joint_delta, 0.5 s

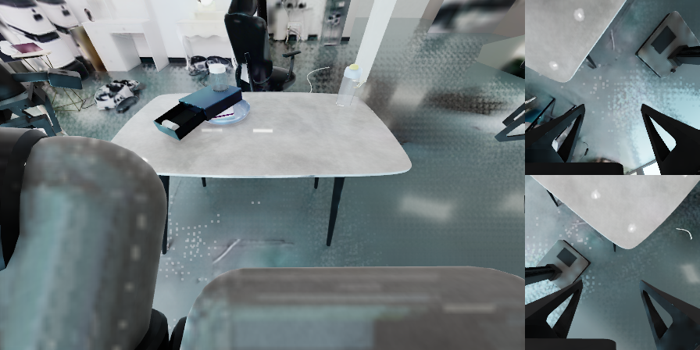R joints -39 121 -27 -109 58 26 -65, 410 -471 234, 34 28 -90, 64 -77 0, 89. L joints -36 116 -19 -112 31 30 -80, 391 489 227, 6 -7 -100, -79 -62 -1, 89. Torso joints 469. Base. Camera 65 59 447, 70 -1 -72, -1 -100 0

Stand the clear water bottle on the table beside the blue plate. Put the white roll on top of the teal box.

B525502500
